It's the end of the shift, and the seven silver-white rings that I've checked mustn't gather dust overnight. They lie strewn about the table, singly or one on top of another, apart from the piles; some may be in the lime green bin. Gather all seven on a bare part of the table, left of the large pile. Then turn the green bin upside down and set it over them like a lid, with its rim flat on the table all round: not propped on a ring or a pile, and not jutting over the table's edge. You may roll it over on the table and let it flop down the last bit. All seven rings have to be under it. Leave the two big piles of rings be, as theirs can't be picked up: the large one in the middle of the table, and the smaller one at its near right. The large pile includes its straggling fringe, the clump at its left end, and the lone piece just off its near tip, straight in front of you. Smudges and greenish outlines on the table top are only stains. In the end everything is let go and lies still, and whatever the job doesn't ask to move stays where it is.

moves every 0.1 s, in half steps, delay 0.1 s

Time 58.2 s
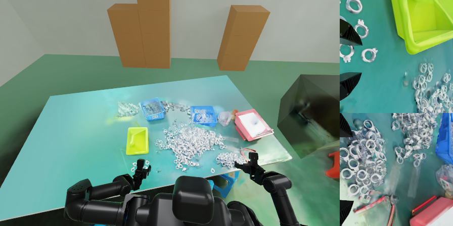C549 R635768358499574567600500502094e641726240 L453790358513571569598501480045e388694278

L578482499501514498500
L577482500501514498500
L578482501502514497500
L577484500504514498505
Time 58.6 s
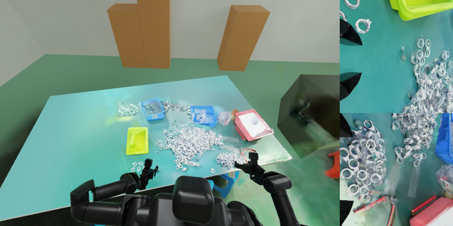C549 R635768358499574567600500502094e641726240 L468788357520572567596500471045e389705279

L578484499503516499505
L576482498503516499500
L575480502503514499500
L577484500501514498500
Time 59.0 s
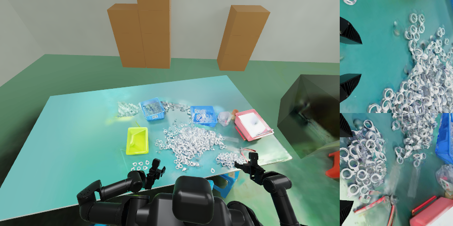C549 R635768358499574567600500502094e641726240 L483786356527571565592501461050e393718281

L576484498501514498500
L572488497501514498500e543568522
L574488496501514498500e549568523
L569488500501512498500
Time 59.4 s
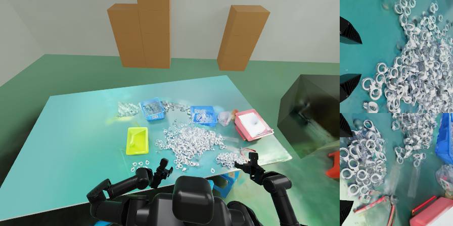C549 R635768358499574567600500502094e641726240 L499784355534571562588500452050e401732286

L572486500503514499505
L573488498502514501505
L574490496500514500500
L573490498500514500500
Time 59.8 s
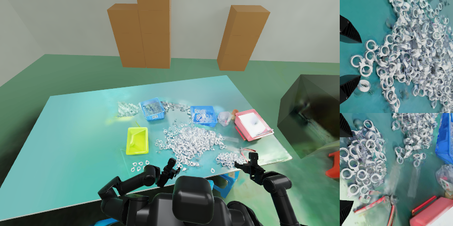C549 R635768358499574567600500502094e641726240 L513782354539571559583500444054e411742293

L572492497500514500500
L572492497501514498500
L572496497502514501500e563530528
L572500497502514501500e569530526
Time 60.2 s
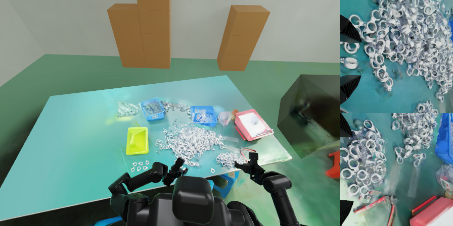C549 R635768358499574567600500502094e641726240 L528781353545571554577500436055e423747300

L573500498500512500500
L570506499500512500500
L572508497500514500500
L568510495502514501500
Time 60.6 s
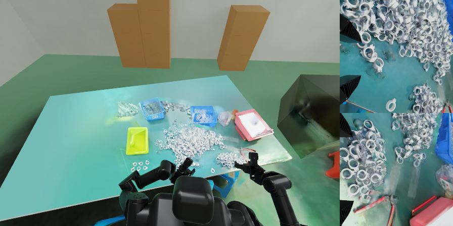C549 R635768358499574567600500502094e641726240 L543781352550571550571499429055e436752306

L570510496502514501500
L571512494500514500500
L569512498500514500500
L569512498502514501500
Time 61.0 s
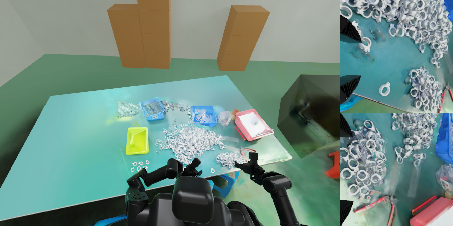C549 R635768358499574567600500502094e641726240 L557783351555571545563499423055e447752310

L570512499502514501500e558498517
L570512496502514501500e556494518
L562512498500512500500
L552510498500510500500
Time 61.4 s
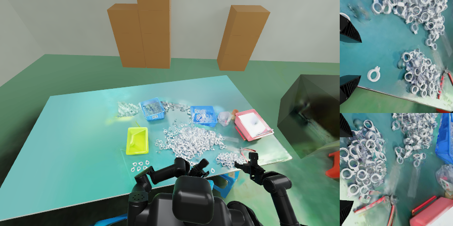C549 R635768358499574567600500502094e641726240 L572786350559570539555500417055e458752314

L540508500502506501500
L524504499
L519504501500504500500
L521504502e511482519
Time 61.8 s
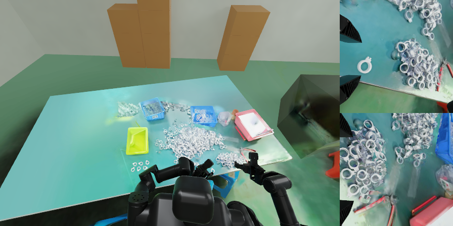C549 R635768358499574567600500502094e641726240 L579787349561570537552500414055e464750316

L521502502502504501500e512480522
L516502501
L513500502
L513502502
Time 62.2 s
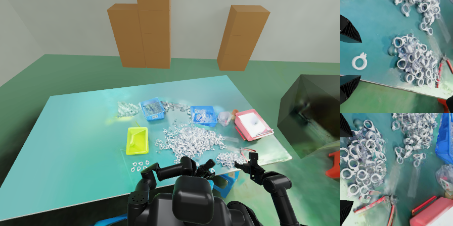C549 R635768358499574567600500502094e641726240 L583788349561571535550500413055e466747319

L513502502500502500500
L512502501e503482517
L511500502500502500500e502480518
L504502505
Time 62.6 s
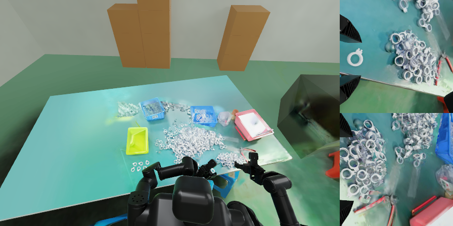C549 R635768358499574567600500502094e641726240 L586788349562571534549499413055e467746320

hold
hold
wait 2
L508516506
L517534511
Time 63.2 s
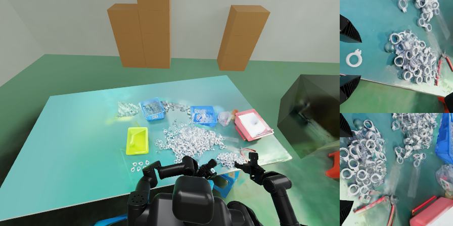C549 R635768358499574567600500502094e641726240 L586789350562571534549500413055e468745321

L514538512
L512534511
L507518504502500501460
L502508501502500501460
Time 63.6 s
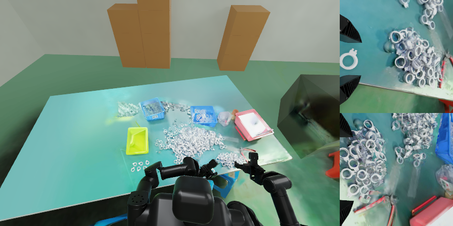C549 R635768358499574567600500502094e641726240 L589795352562571534548500413051e470745321

L500500500500500500460
L500500500500500500464
L500500500500500500464
L500500500500500500464
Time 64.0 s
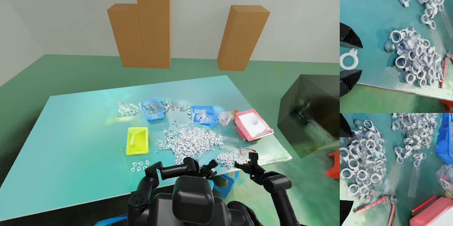C549 R635768358499574567600500502094e641726240 L589795352562571534548500413037e471745321

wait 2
L500486500
L500474500
L502452501
L502442501e500476522
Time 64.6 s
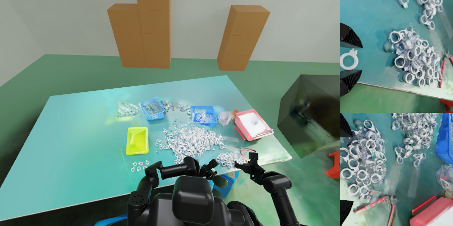C549 R635768358499574567600500502094e641726240 L589793351561571534549500413037e471744321

L503460502e499480519
L501484506
hold
hold
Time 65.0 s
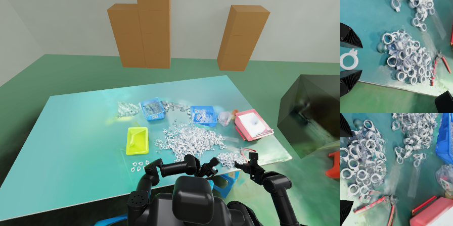C549 R635768358499574567600500502094e641726240 L589787352562571534548500413037e470742324

hold
L470496502500498500490
L440492503500494500490
L428494507500492500490
L431492502498494499490
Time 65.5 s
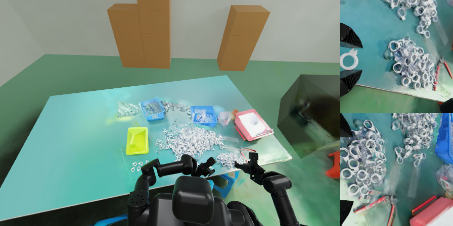C549 R635768358499574567600500502094e641726240 L582786352561571536551501414037e464743323

L430490501498494499490
L430490504500494500490
L431490502500494500490
L428490503501494498490
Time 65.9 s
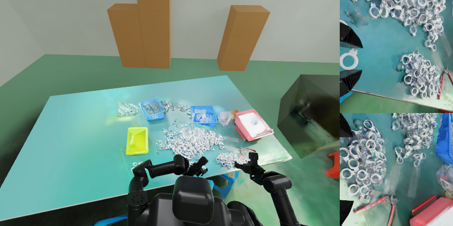C549 R635768358499574567600500502094e641726240 L567784353559571539555500416037e451743321

L430490504501494498490
L430490504498494499490
L430490504498492499490
L429490506500492500490e442502469
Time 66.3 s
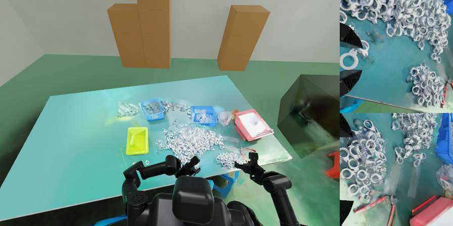C549 R635768358499574567600500502094e641726240 L552783354557571541558500419037e438742318

L431490502500494500490e444500465
L430490504501494498490
L430492504501494498490
L430492504500492500490
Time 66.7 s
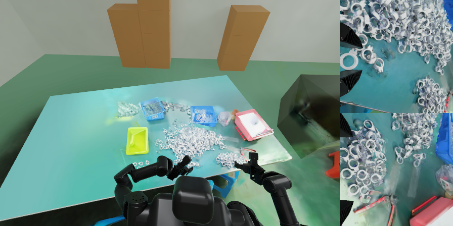C549 R635768358499574567600500502094e641726240 L538781355555571544562500421037e426741312

L427492505500492500490
L429492506500494500490
L427496505500494500490
L429500506501492498490e444474451
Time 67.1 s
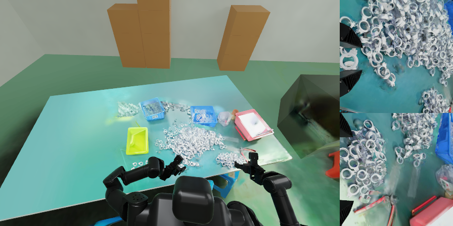C549 R635768358499574567600500502094e641726240 L524780356553571546565500424037e413735305

L427504505500492500490e448474449
L428506503500492500490
L426504506500492500490
L428506503500494500490
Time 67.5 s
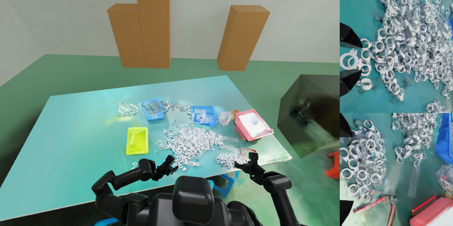C549 R635768358499574567600500502094e641726240 L509781357551571549569500428037e403728296

L427506505502494501490
L427508502500494500490
L428508503500494500490
L427508505499492502490
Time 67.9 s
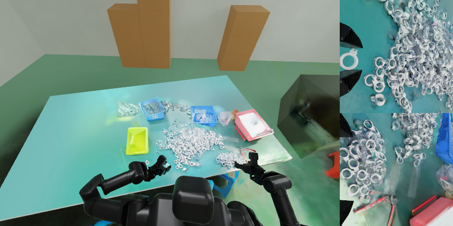C549 R635768358499574567600500502094e641726240 L494782358549570551572500431037e394716287

L426508504499492502490
L426508504502494501490
L423510504501494503490
L422514501497492501490
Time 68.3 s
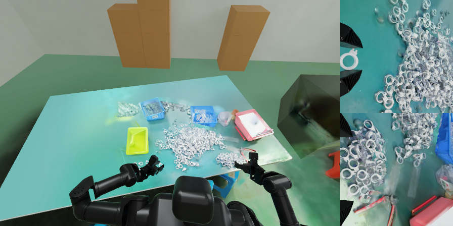C549 R635768358499574567600500502094e641726240 L480782359547570554575500434037e389702281

L425512505499492502490
L422514501499492502490
L424512502499494502490
L422514501499494502490
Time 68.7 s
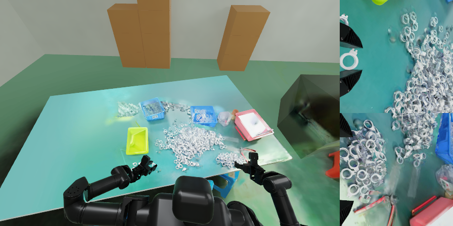C549 R635768358499574567600500502094e641726240 L466784360544570556579500438037e388691277

L424512502499492502490e504452498
L421512503499492502490e504456501
L424512502499494502490
L424512502499492502490
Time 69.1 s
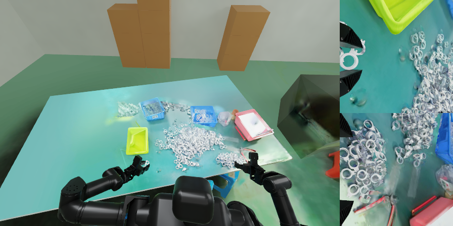C549 R635768358499574567600500502094e641726240 L451785361542570558581500442037e389682276

L422512501499492502490
L424510502499494502490
L421510503499492502490
L421510503499492502490
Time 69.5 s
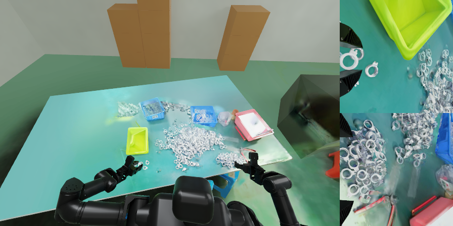C549 R635768358499574567600500502094e641726240 L437786362539570560584500446037e389678275

L422510501499492502490
L428512503499494502490
L436514503499496502490
L447514503500496500490
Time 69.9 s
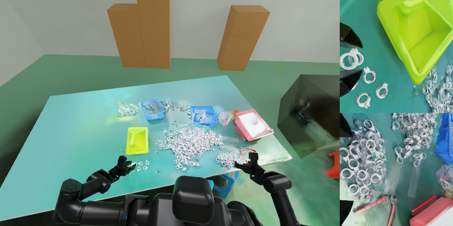C549 R635768358499574567600500502094e641726240 L423788362536571561586500449037e389677274

L458512501
L467512500500496500490
L478516500
L492520497
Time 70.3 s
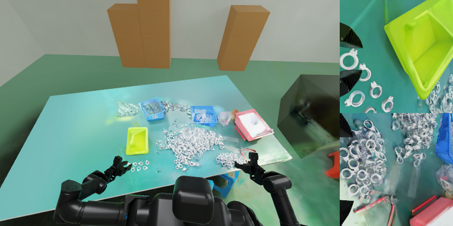C549 R635768358499574567600500502094e641726240 L415790363535570562587500451037e389678274

L497518498
L496514499
L496514499
L497514498
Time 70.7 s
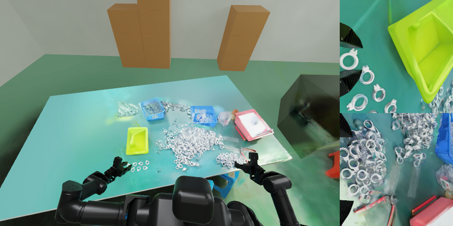C549 R635768358499574567600500502094e641726240 L414793363534570562588500452037e388681275

L497514498
L496512499
L497508498499500502514
L498504499499502502510
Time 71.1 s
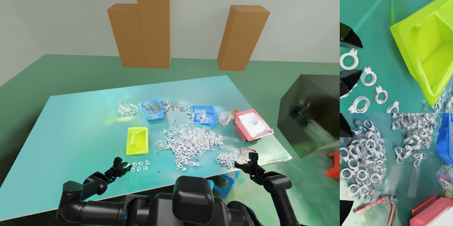C549 R635768358499574567600500502094e641726240 L414795363534570562588500452037e388683275

L498502499500502500508
hold
hold
L499502497
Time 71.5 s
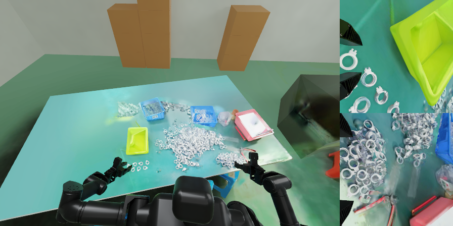C549 R635768358499574567600500502094e641726240 L414795363535570562587500451045e388683275

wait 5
L502478501501504503500
L503454502501510506500
L508446513504524508500
L516450520508534510500
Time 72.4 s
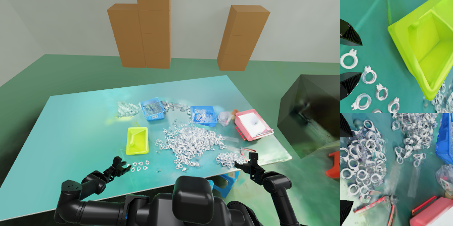C549 R635768358499574567600500502094e641726240 L414790362537571560584502446045e389679275

L512456525510534514500
L511456527510534514500
L513456528510536514505
L512454529511536512505
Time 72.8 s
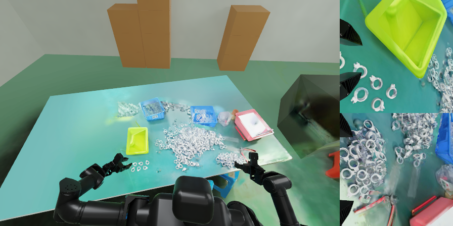C549 R635768358499574567600500502094e641726240 L417782365545572553566512426046e389676275

L513454530511536512505
L513456530512536511500
L515454532513536509500
L513456530513536509500
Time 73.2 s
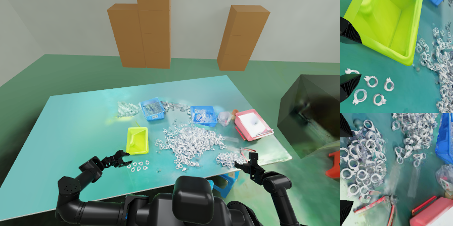C549 R635768358499574567600500502094e641726240 L420775369553573544543522412050e389678276

L518472534513534509500
L517488535513528509500
L517496528509522504500
L512498525508516503500
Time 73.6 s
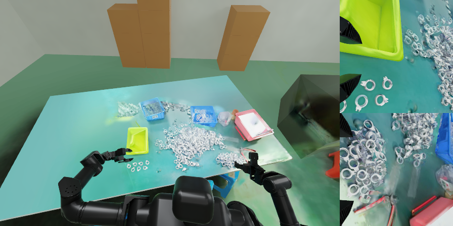C549 R635768358499574567600500502094e641726240 L424772374557574536520530407051e388686278

L509498523506510502500
L508496520506508502500
L508496517504508501500
L509496516504508501500
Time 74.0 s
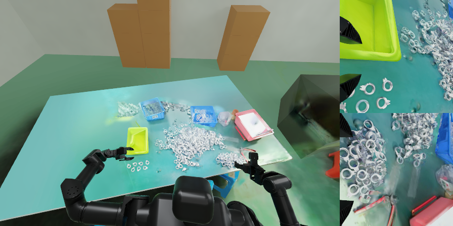C549 R635768358499574567600500502094e641726240 L425773377559574533511533406051e388693280

L508496517504506501500
L507496514504506501500
L506496513504504501500
L503494509
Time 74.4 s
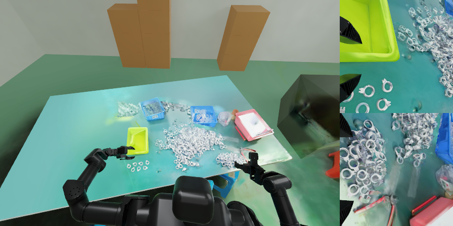C549 R635768358499574567600500502094e641726240 L427773379560574531506535406051e389699281

L501492506
L499494504
L501494506
L501494506
L501496503
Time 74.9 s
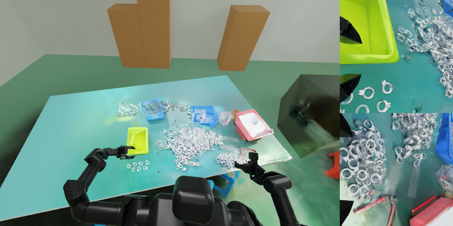C549 R635768358499574567600500502094e641726240 L427773379560574532506536407051e389700281

hold
hold
L499524512
L498548521
L500538514
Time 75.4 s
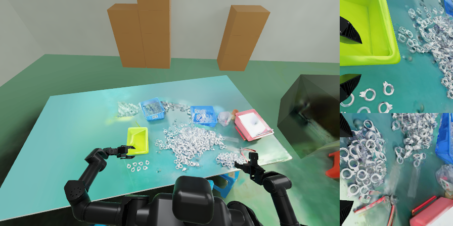C549 R635768358499574567600500502094e641726240 L427776381560574532505536407051e389703282

L497528515
L496532517
L502530511
L499512504500502500460
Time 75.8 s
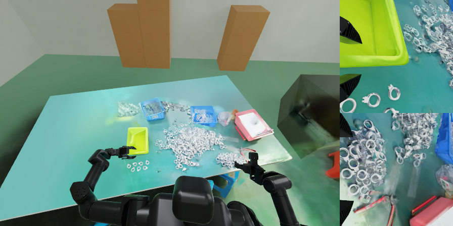C549 R635768358499574567600500502094e641726240 L427783384560574532506536407051e392712285

L500502500500502500460
L500502500500500500460
L501502498500500500476
L501502498500500500489
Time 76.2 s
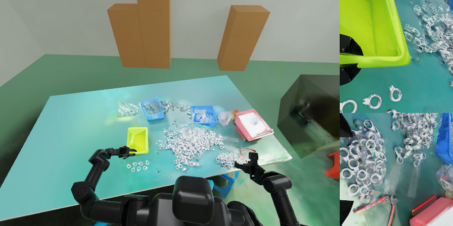C549 R635768358499574567600500502094e641726240 L427783384560573532505536407009e392713285

L501502498498500499492
L501502498498500499492
L501502498500500500492
hold
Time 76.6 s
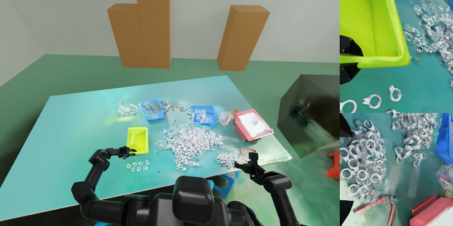C549 R635768358499574567600500502094e641726240 L427783384560573532505536407008e392714285

hold
hold
hold
L500496500500498500492
L500490500500494500492
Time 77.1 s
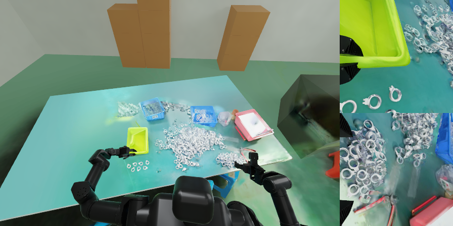C549 R635768358499574567600500502094e641726240 L427783384560573532505536407008e392712285

L499488502500484500492
L499486504500474500492
L501492503500468500492
L503498502500466500492
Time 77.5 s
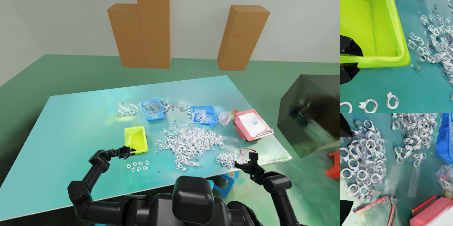C549 R635768358499574567600500502094e641726240 L426782385554573541520536409008e390705282

L504500501500466500492
L504498501500466500492
L503498502500464500492
L503500502500464500492
